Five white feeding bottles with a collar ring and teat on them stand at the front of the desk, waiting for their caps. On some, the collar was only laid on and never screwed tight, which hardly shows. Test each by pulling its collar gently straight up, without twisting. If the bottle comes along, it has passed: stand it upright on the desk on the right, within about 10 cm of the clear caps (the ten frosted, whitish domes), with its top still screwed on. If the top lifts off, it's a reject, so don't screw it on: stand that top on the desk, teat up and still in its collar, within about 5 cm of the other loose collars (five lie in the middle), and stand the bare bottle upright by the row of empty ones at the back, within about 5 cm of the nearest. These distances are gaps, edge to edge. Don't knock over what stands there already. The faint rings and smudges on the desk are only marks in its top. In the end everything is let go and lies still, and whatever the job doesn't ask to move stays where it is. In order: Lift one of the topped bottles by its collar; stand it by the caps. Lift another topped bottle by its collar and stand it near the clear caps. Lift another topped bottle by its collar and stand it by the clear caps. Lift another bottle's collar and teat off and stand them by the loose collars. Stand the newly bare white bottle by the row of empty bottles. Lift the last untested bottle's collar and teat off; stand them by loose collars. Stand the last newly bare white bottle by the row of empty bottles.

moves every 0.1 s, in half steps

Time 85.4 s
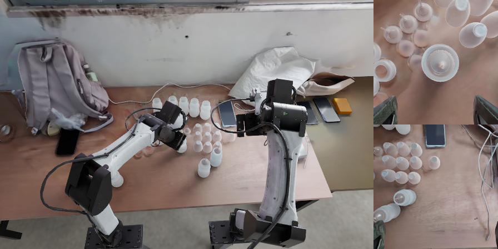C557 R553655347500588547600498503098 L484701361523591534584499445067

L418462454502486498500
L420466454502486498500
L418466452502486498500
L420468454502484498500
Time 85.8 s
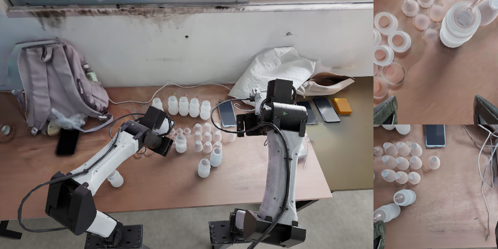C557 R553655347500588547600498503098 L473698355520592535587499450067

L420470452502484498500
L420474452502484498500
L420476452502482498500
L422478452502480498500
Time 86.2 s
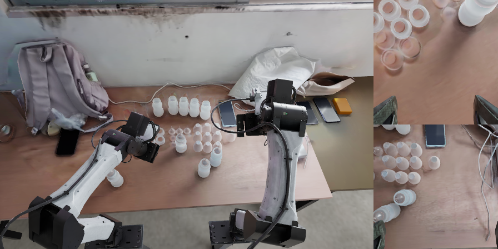C557 R553655347500588547600498503098 L459694346517591537591500459067

L422480450502478498500
L422482450502478498500
L422484450502474498500
L422486450502474498500
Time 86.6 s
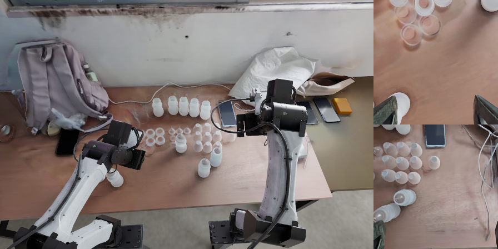C557 R553655347500588547600498503098 L446692338512591539596500471067

L424490448502470498500
L424492448502468498500
L430496451500468498500
L438498457500468498500
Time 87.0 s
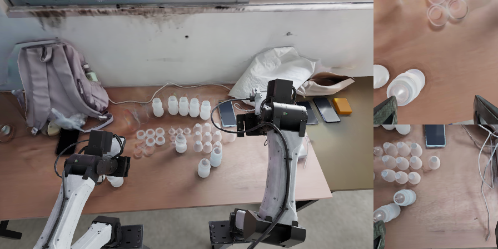C557 R553655347500588547600498503098 L434691331505591541599500488067

L450500464500474498500
L459504468500476498500
L467506470500480498500
L473506473500482498500
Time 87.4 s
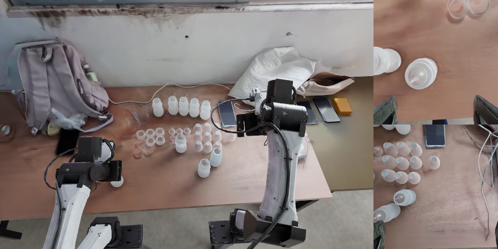C557 R553655347500588547600498503098 L428692327501591542600500499067

L477504477500484498500
L481504479500486498500
L483504481500486498500
L483504481498486498500
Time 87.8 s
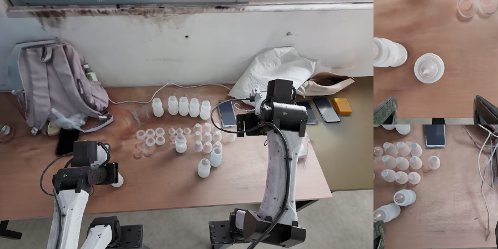C557 R553655347500588547600498503098 L425692325498590543600500505067

L483502481500486498500
L485502481500488498500
L491500486500492498500
L495500488500494498500
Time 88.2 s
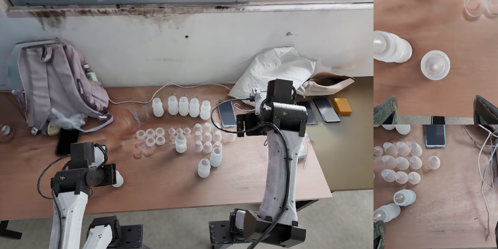C557 R553655347500588547600498503098 L423693324496590543600500510067

L496500490
L498500490
L498500490
L498500490
L498500492
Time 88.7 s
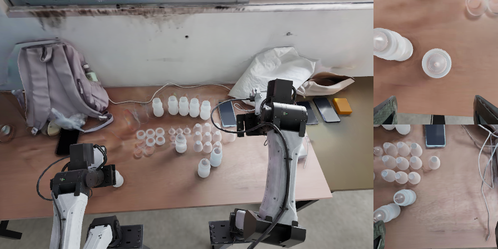C557 R553655347500588547600498503098 L423693323496590543599500511067

L500500496
hold
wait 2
L500514510
L499530522
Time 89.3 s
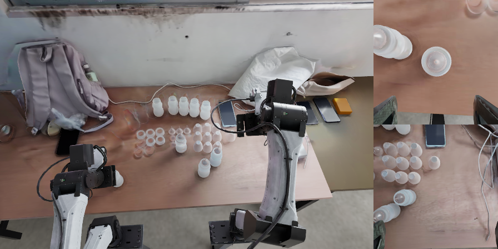C557 R553655347500588547600498503098 L423694323496590543599499511067

L496546538
L496556546
L498558540
L498552534
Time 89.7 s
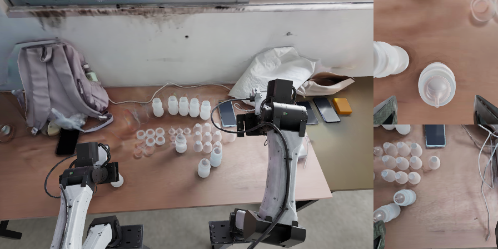C557 R553655347500588547600498503098 L422703330496590543599499511067

L499540522
L501530512
L502522506
L502516506
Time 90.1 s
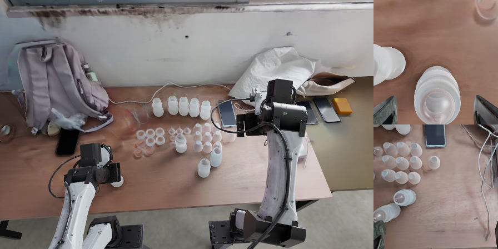C557 R553655347500588547600498503098 L422708331496591542599499512067

L502508508500500500495
L502502508500500500495
L502500508502500500492
L502498510502500500492
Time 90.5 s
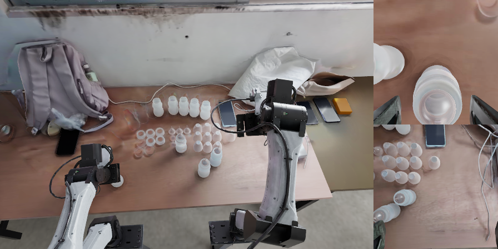C557 R553655347500588547600498503098 L422710331496591541599499512059

L502496508502500500492
L502498506502500500492
L502496506502500502492
L500496506502500502492
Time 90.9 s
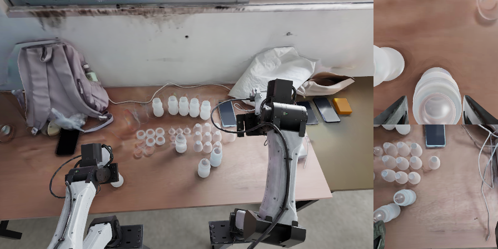C557 R553655347500588547600498503098 L422710332496591542599498513049

L500498504500500502492
L498498502500500502492
L498496502502500502492
L498494502502500502492
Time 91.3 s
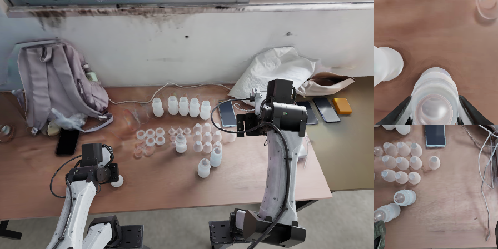C557 R553655347500588547600498503098 L422710332496591541599498512038

L500496502502500500492
L500496502502500500495
L498496502502500500495
L498490506500500500506
